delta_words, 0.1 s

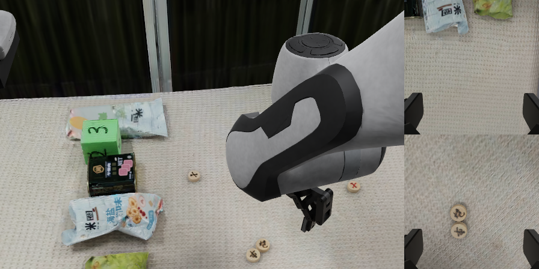R 133 676 486, 0 100 0, 72 0 -69, 85. L -294 488 461, 1 100 2, 6 2 -100, 85. Camera 800, 0 72 70, 100 0 0

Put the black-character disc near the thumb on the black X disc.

R left 11 down 34 away 5 ccw 1
